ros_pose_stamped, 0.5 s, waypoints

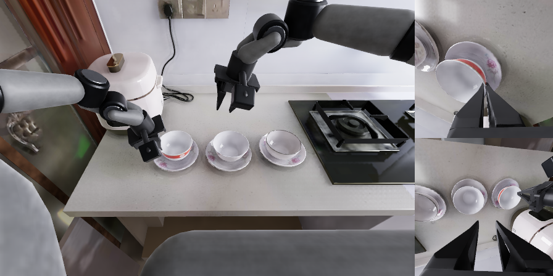R 462 16 209, 1 26 -97, -1 97 26, 32. L 449 211 66, 9 -23 -97, -34 91 -25, 4. Base. Camera 64 62 499, 70 0 -71, 0 -100 0
right_pose: {position: {x: 0.4620, y: 0.0159, z: 0.2093}, orientation: {x: -0.004, y: 0.992, z: 0.129, w: 0.003}}
right_gripper: {position: 0.0318}
left_pose: {position: {x: 0.4487, y: 0.2112, z: 0.0660}, orientation: {x: -0.177, y: 0.976, z: -0.122, w: 0.026}}
left_gripper: {position: 0.0036}
base: {forward: 0.0000, left: 0.0000, turn_left: 0.000}

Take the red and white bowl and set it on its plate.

right_pose: {position: {x: 0.4621, y: 0.0151, z: 0.2080}, orientation: {x: 0.001, y: 0.992, z: 0.129, w: 0.002}}
right_gripper: {position: 0.0332}
left_pose: {position: {x: 0.4501, y: 0.2100, z: 0.0625}, orientation: {x: -0.174, y: 0.976, z: -0.127, w: 0.028}}
left_gripper: {position: 0.0333}
